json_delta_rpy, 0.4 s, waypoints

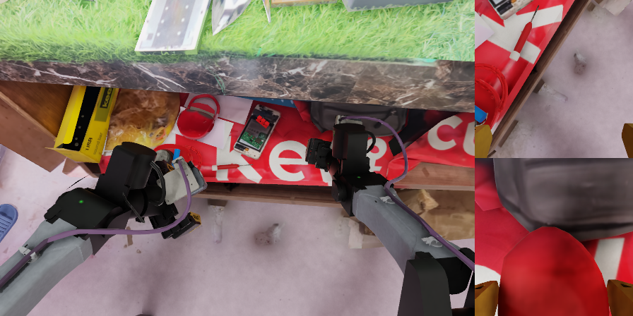R 481 -230 51, 68 -6 -73, -10 -99 -1, 74. L 309 105 122, 32 -47 -82, -84 -55 -1, 92. Camera 155 -20 760, 37 3 -93, 8 -100 0

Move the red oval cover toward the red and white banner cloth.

{"right": {"position": {"x": -13.8, "y": -59.3, "z": -13.1}, "rotation": {"roll": -0.5, "pitch": 0.4, "yaw": -18.2}, "grip": 0.68}, "left": {"grip": 1.00}}
